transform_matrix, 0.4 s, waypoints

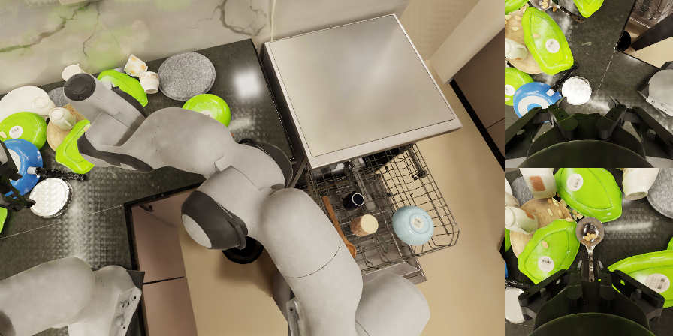R 493 362 75, 16 20 -97, 30 -94 -14, 31. L 244 518 185, 1 0 -100, -75 -66 -1, 85. Camera 100 -106 901, 33 2 -94, 7 -100 0
right matrix: 0.940 0.303 0.159 0.493 0.271 -0.942 0.197 0.362 0.210 -0.142 -0.967 0.075; gripper: 0.031
left matrix: 0.662 -0.750 0.012 0.244 -0.750 -0.662 -0.005 0.518 0.011 -0.005 -1.000 0.185; gripper: 0.085

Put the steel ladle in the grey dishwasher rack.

right matrix: 0.924 0.339 0.180 0.509 0.296 -0.928 0.227 0.373 0.244 -0.156 -0.957 0.031
left matrix: 0.661 -0.750 0.012 0.244 -0.750 -0.661 -0.005 0.517 0.012 -0.006 -1.000 0.185
